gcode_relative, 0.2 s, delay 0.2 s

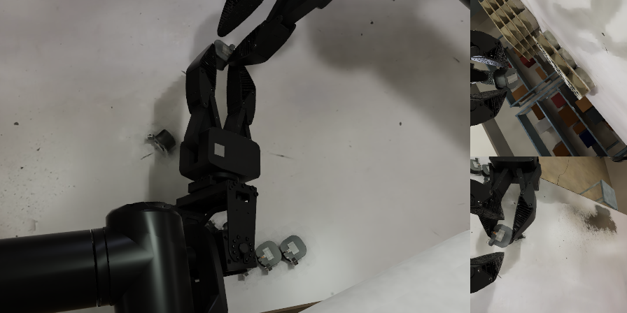R 506 -8 177, -22 71 -67, 97 6 -25, 47. L 496 2 167, 98 -19 -7, 19 73 66, 32. Camera 149 51 827, 31 -6 -95, -19 -98 0

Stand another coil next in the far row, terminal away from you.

T1 G91 G1 X-0.3 Y1.6 Z-1.3 A0.0 B0.0 C0.0 S47.6
T2 G91 G1 X0.0 Y0.0 Z0.0 A0.0 B0.0 C0.0 S22.6
